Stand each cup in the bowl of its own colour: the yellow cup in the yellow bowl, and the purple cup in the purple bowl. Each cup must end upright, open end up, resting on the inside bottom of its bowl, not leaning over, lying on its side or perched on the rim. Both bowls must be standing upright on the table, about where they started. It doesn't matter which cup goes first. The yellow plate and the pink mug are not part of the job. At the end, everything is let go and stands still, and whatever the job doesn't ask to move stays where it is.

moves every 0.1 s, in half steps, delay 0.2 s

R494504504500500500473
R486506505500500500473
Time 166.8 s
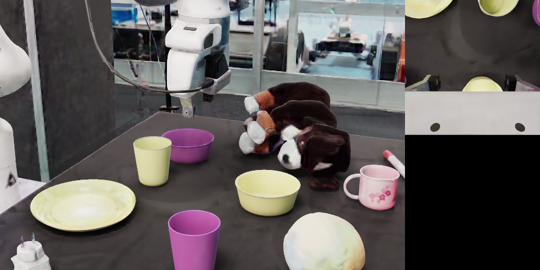C520 R498577489494600504463501407080e393492530

R467516513502500498486
R450522522502500494500
R429528530505500490500
R417530537505500486500
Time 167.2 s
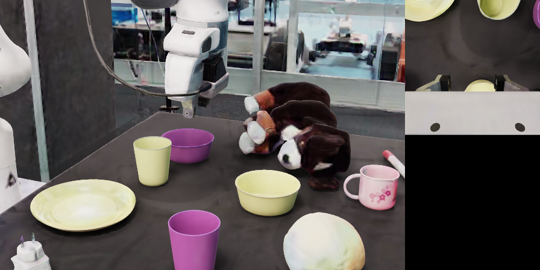C520 R496579489493600504463501407054e392492530

R419524536505498486500
R415528537505498484500
R419528536507498485500
R431526533507498485500
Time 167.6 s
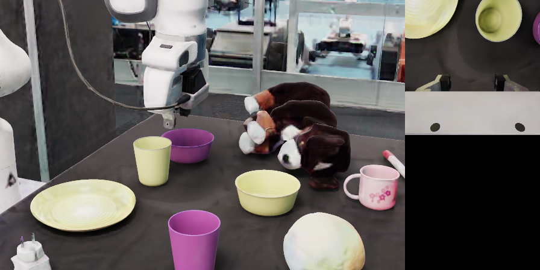C520 R485586494495600506463504407054e384492534

R441524529505498486500
R452522526505498486500
R460520523503498488500
R468516520503498488500
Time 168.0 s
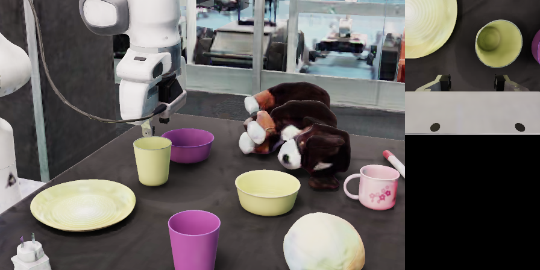C520 R477591497499600509463508407054e376492537

R477512516503500490500
R483510515503500490500
R487510513503498492500
R489510511503498492500
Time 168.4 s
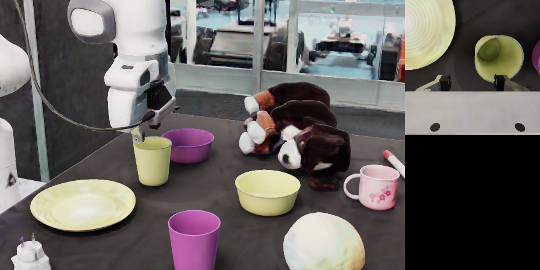C520 R473594499500600509463509408054e373493538

R491508509503498492500
R493508507503498492500
R493508507503498492500
R495504508503498492500
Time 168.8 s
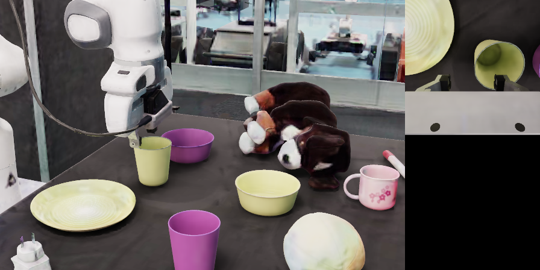C520 R471596500501600509463509407054e372493538

R498500506503498492500
R500496506502500494500
R500494504502500494500
R500494504502500494500
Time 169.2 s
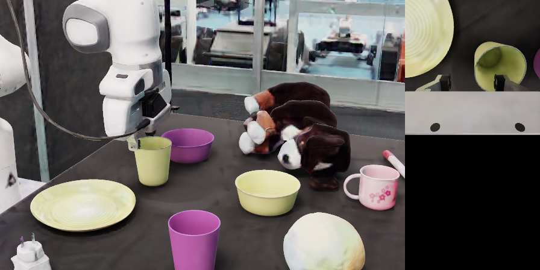C520 R471598500501600510463509407054e372493538

R500494504502500494500
R500494504502500494500
R500494504502500494500
R500494504502498494500
R498496504
R498498504
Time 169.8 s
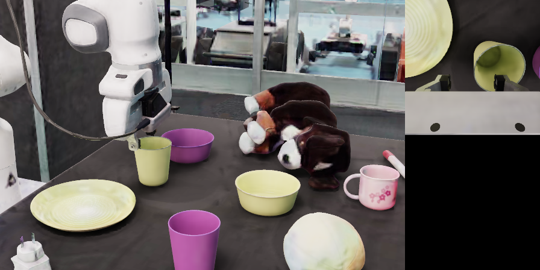C520 R471597501503599510463511408054e372493538

hold
hold
hold
hold
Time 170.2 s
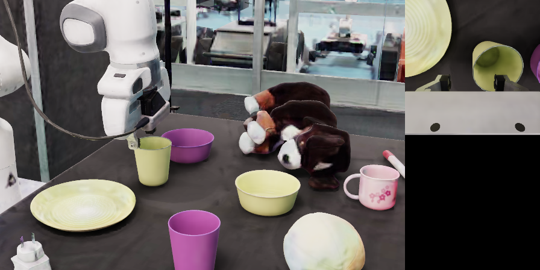C520 R471597501504599511464512407054e370493538

hold
R500508500
R502516500
R502534502
R504548502
R506556502
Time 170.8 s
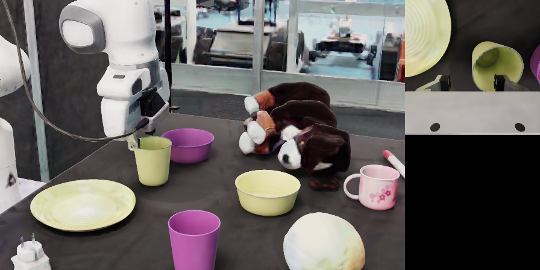C520 R471598501505599511464512407054e371493538

R508558501
R508550501
R508544499
R508532499
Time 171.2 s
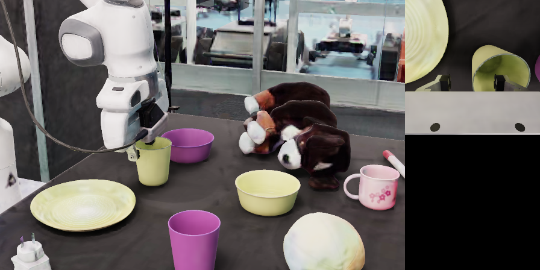C520 R470605502505599511464512407054e374493536

R508526499
R508518499500500502475
R508514499500500502475
R508510499500500502487
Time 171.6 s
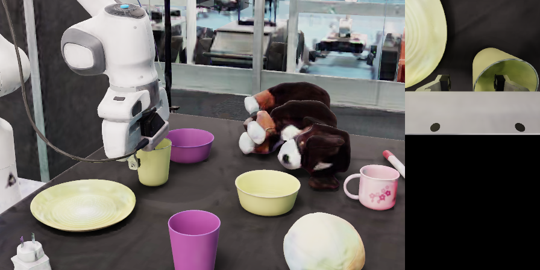C520 R471608502505599511464512407048e376492535

R506510498
R506510498
R506510498
R506510498
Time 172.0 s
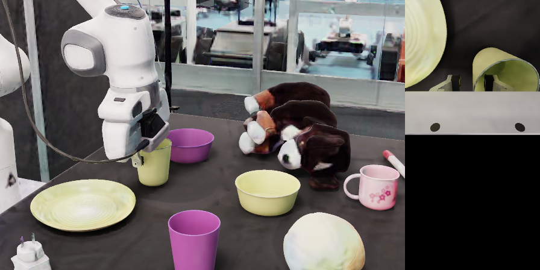C520 R471608502505599510464512407029e377492535

R506510498502500502472
R506508498502500502472
R506506498500500502486
R506504498
R506504498
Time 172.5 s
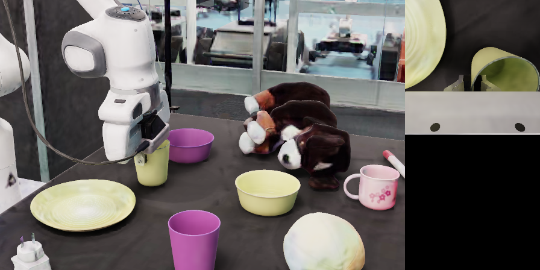C520 R471609502505599511464512407003e378492535

R506504498
R506494498
R506482498
R510450495
R515420493
R525398488
R532390480
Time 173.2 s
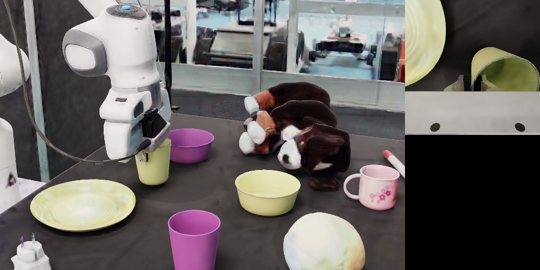C520 R472606502505599511464512407002e377492535

R528410478
R522436476498502506499
R510462479497504508499
R499478482497504508499
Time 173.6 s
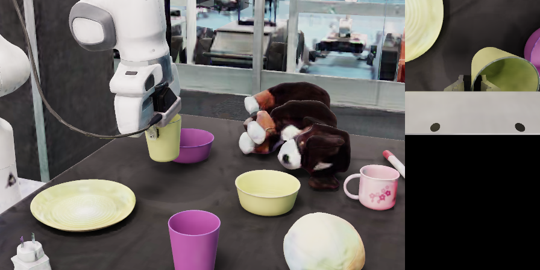C520 R478593501508599512466514407002e374493536

R495488484497504510499
R495490486495504510499
R495490486495504508499
R495490486495504508499
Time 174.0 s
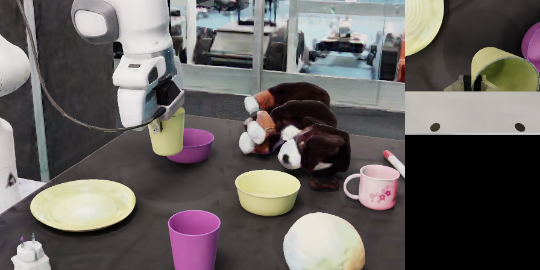C520 R479592501508599513466514407002e374493536

R497490486495504508499
R497490486495504508499
R497490486495504508499
R497490486495504508499
R497490486495504508499
R497492490497502508499
R498494494
hold
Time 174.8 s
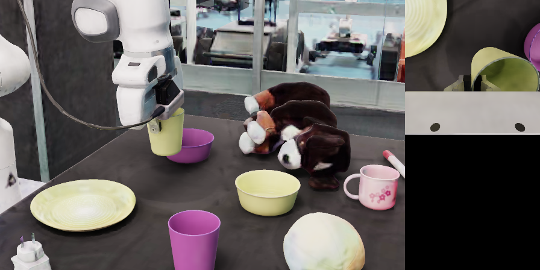C520 R478591499505599511464512407002e374493536

hold
hold
hold
hold
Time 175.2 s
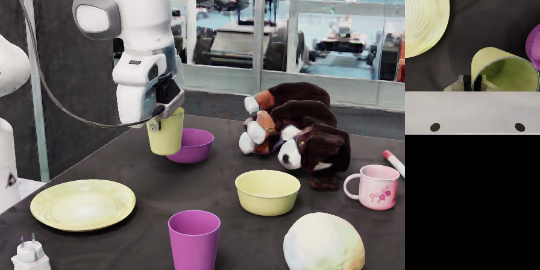C520 R478591499504599511464512407002e374493536

hold
hold
R510498497
R519496491
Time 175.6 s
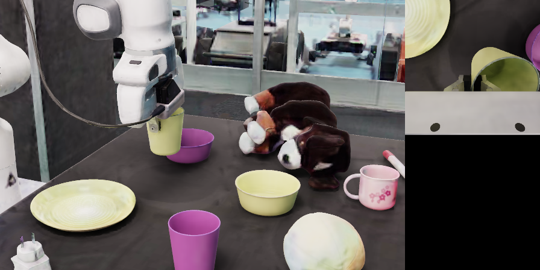C520 R478591499504599511464512407002e375493536

R544492479
R565488467
R556492472
R567494467
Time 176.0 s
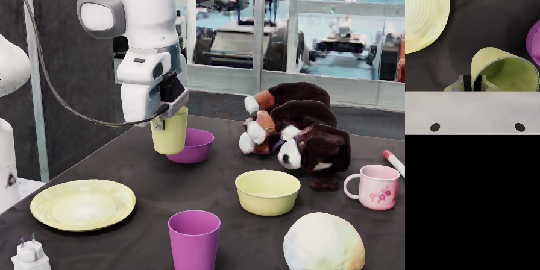C520 R481589498504599510464511407002e377492535

R575496464
R584494459
R592496455
R596498452
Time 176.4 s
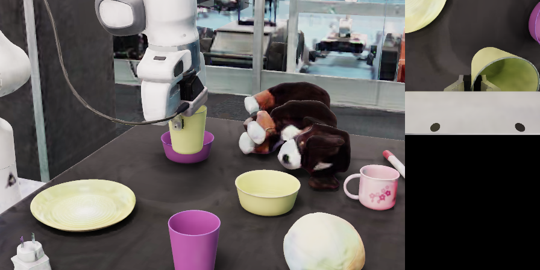C520 R492588493504599510464511407002e387492531

R596500452
R598502450
R598504450
R592504453
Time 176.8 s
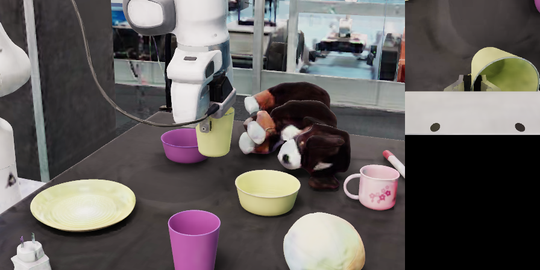C520 R505587486504599510464511407002e400494527

R584510457
R573512462
R563512467
R548508474
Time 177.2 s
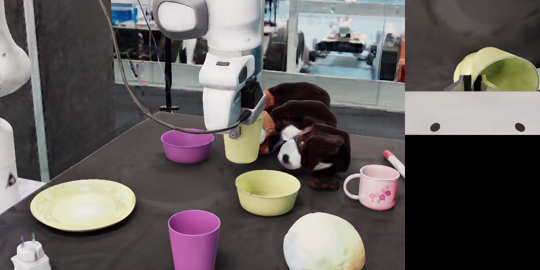C520 R517588481504599510463511408002e411497522

R538510479
R529510484
R523510488
R519510489
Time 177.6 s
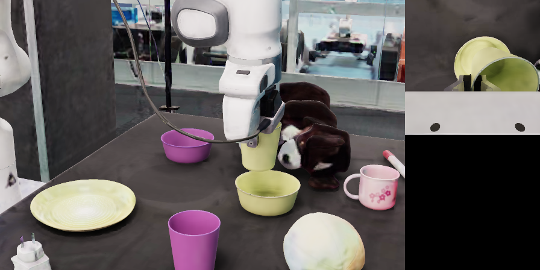C520 R523591478503599510463511408002e417500519

R519508489
R515510491
R513512493
R509508493
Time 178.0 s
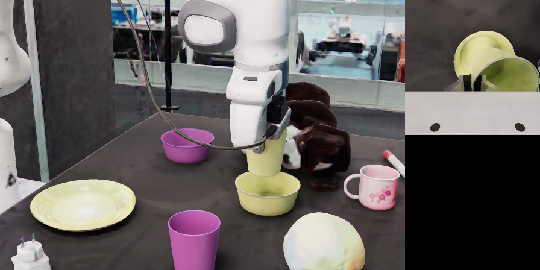C520 R525593477503599511463511408002e420502518

R508502495
R506498495
R506496496
R506496496
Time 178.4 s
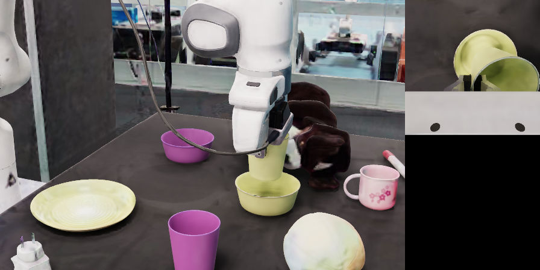C520 R525594477502599511463511408002e421502518

R504496496
R504496496
R504496496
R504496496
R504496496
R504496496
R504498498
R504498500
R504500502
R504500504
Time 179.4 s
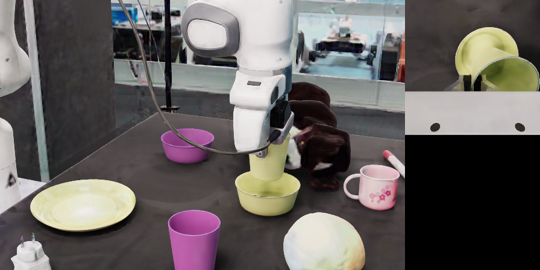C520 R525594476503599510464511407002e421502517

R504500504
R504500504
R502500504
R502500504
R502500504
R502500504
R502500504
